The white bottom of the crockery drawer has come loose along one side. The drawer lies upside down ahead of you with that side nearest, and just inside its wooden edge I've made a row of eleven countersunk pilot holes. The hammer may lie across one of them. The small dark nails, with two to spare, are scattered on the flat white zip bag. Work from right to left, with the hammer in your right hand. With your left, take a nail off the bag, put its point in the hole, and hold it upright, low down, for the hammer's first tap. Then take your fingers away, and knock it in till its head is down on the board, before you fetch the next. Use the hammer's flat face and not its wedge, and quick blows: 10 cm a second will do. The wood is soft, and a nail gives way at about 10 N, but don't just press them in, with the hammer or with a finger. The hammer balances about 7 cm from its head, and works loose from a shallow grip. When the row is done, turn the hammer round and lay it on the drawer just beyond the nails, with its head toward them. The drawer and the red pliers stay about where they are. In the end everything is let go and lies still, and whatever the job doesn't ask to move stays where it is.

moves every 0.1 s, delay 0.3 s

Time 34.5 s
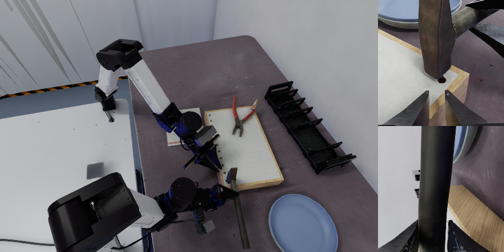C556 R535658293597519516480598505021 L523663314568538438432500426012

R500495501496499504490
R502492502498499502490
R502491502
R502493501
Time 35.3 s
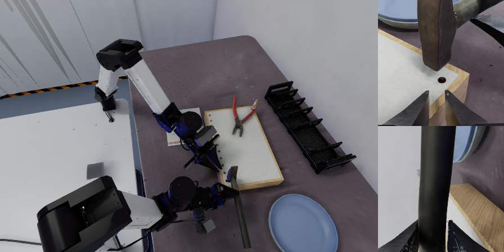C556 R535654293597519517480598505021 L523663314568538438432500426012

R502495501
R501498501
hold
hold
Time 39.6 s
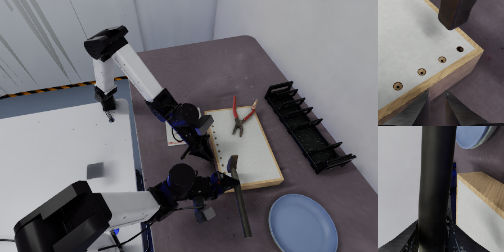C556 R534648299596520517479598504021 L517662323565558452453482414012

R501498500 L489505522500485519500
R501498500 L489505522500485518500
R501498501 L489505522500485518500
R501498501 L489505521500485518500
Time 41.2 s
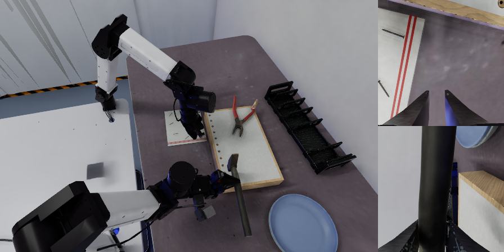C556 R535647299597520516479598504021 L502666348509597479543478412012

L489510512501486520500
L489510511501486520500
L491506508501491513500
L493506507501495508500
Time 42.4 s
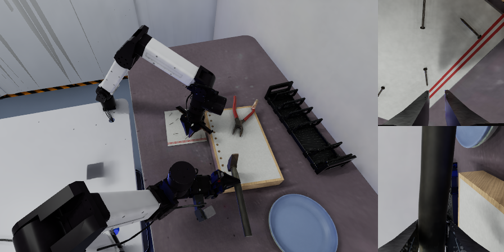C556 R535647299597520516479598504021 L497674354477594476570499429012

L496501504502499502500
L496501504502499502500
L497502504
L497501503
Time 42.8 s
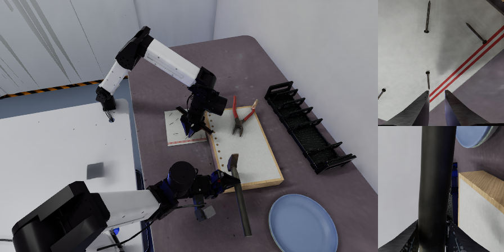C556 R535647299597520516479598504021 L497675355475594476571501430012

L498501503
L499501502
L499501502
hold
hold
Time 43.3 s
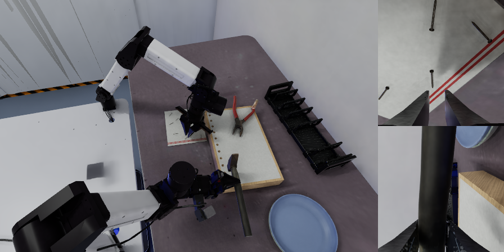C556 R535647299597520516479598504021 L497675355474594476572502430012

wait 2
L500506501
L500511502
L500513501
L500513501
L501508500
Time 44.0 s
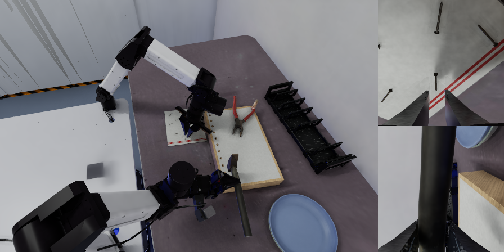C556 R535647299597520516479598504021 L496677356473594477572504431012

L501504499
L501504500500501499488
L501504500500501499488
L500504501
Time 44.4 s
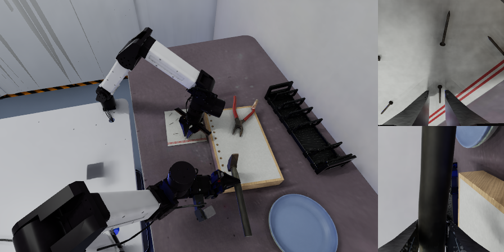C556 R535647299597520516479598504021 L496679356473593476572503431012

L500504501
L500504501
L500504501
L504491498501504496500
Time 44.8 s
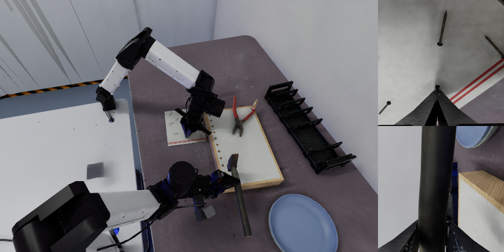C556 R535647299597520516479598504021 L496679356474593476572502431000

L506477495501507492500
L508475492501510486500
L508478490500512482500
L508486490500513482500
L510489490500514482500
L512488489499514481500
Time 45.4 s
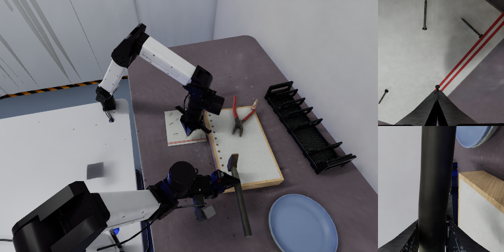C556 R535647299597520516479598504021 L497673354483596479566496425000

L512488487499514480500
L513488486499514480500
L514488485499514480500
L514488484500514480500
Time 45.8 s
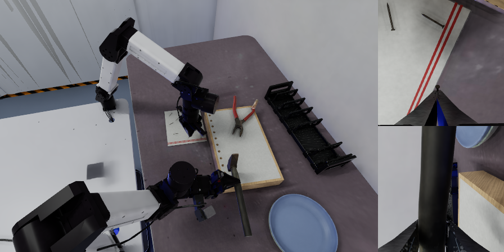C556 R535647299597520516479598504021 L500669351503598481549482414000

L515488483500514480500
L515488483499514480500
L516488483499514480500
L516487481499515480500
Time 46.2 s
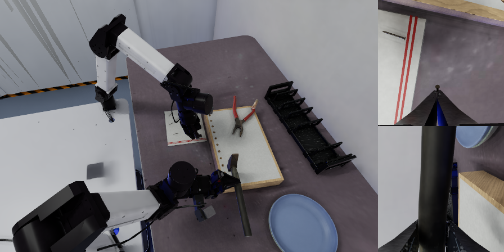C556 R535647299597520516479598504021 L503667346521596480529474408000

L516487481499515479500
L516487481499514479500
L517487480499514479500
L517487479499514479500
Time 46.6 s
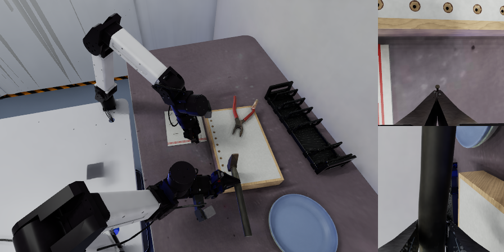C556 R535647299597520516479598504021 L506665341536590476509471405000

L516487479499515479500
L516487479499515479500
L516486480499515479500
L515487479498515479500
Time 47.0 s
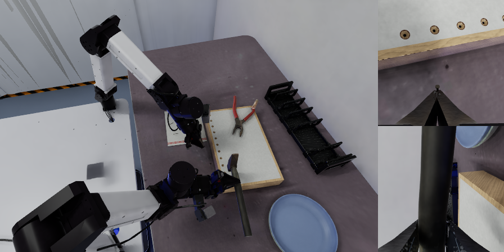C556 R535647299597520516479598504021 L511664335552579468484472405000

L514489479498515479500
L513489478498515479500
L513488478498516479500
L512488479499516479500
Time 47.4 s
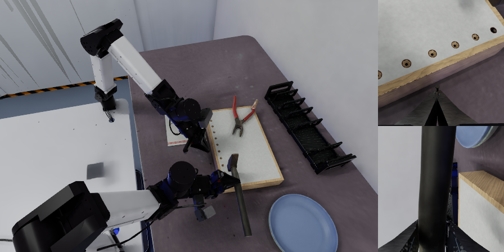C556 R535647299597520516479598504021 L516663330563566459463479409000

L511488480499516479500
L512490480498515479500
L513491480498515479500
L508490485498511485500
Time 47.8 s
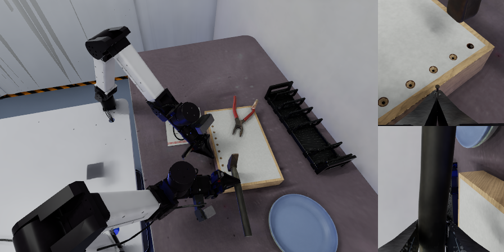C556 R535647299597520516479598504021 L520663324568552448445490417000

L508489487498507491500
L509490487498504495500
L508493488498503496500
L506493489498503497500
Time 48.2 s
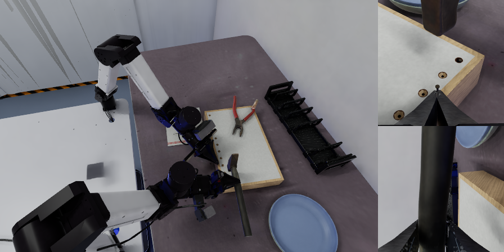C556 R535647299597520516479598504021 L523664320569541440435499424000

L506493489498503497500
L506492488498503497500
L505494488499503497500
L504494489499503497500
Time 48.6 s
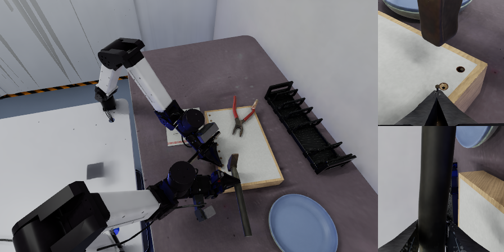C556 R535647299597520516479598504021 L526665318569540440435499424000

L502493492498502497500
L501493494498502498500
L501492495498502498500
L500492495499502498500
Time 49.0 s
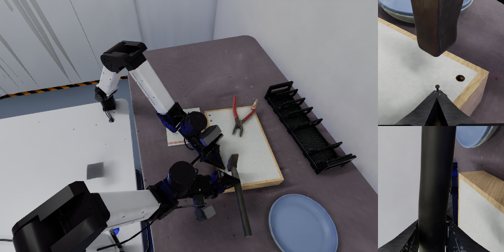C556 R535647299597520516479598504021 L527665316569540439434500425000

L500493495499502498500
L500493495499502498500
L500493495498502498500
L500495496
L500496498
L500498499
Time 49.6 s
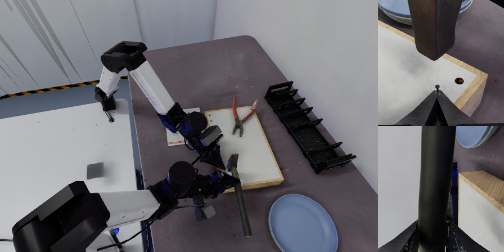C556 R535647299597520516479598504021 L527665315569539439433500425000

hold
hold
hold
hold
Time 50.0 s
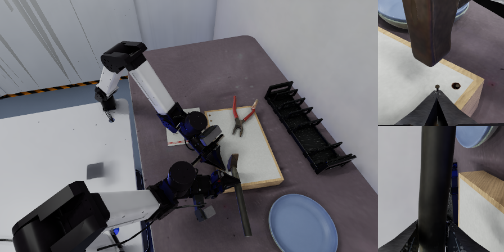C556 R535647299597520516479598504021 L527664314568538438433500426000

hold
R497502499 L500501500
R495504499 L500503500
R495504499 L499506500
R497502499 L499508501
L498508501
L498509501
L499508501
L499507501
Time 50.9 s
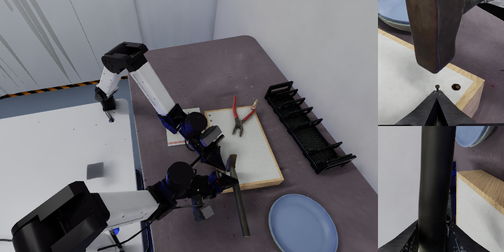C556 R533648299597520516479598504021 L528665314569537437432500426000

R500516499 L499505501
R500530499 L499504501
R499538499 L499504501
R500523500 L499504501
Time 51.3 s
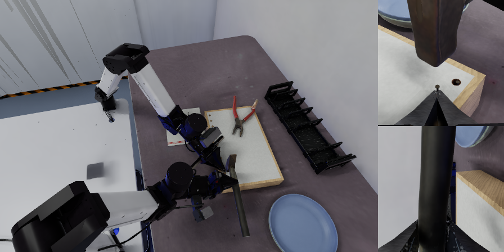C556 R533649299597520516479598504021 L528666314569537437432500426000

R498521498497500502490
R497502499496499504490
R498478501498498502490
R499467502
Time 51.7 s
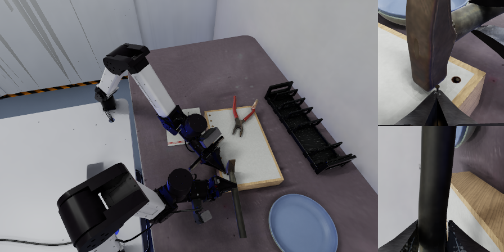C556 R534658299597517515482598507021 L528666314568537437432500426000

R499482502498498502490
R497497504497499502490 L499500501501500501514
R495503506497499503490 L499499501501500500512
R497500504 L496495505501500500508
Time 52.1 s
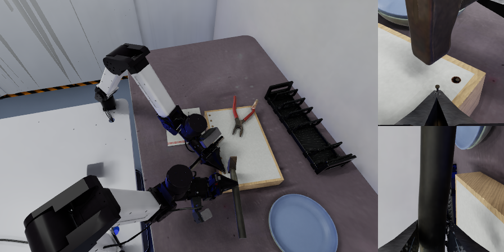C556 R534648298597517516481598507021 L527666314568537437432500426000

L493489509
R503500501 L489487515
R505501502 L486489519
R502516501 L492493512
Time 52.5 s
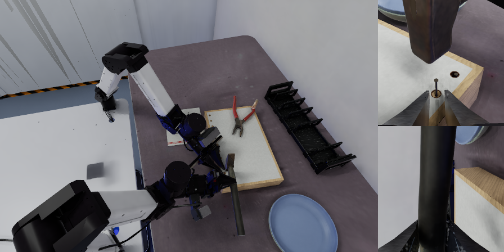C556 R532649300597520516479598505021 L526666315568538438432500426012

R497530499 L498494504
R493537497 L500496500
R498505499 L501497499
R502487500496499502490 L501497499
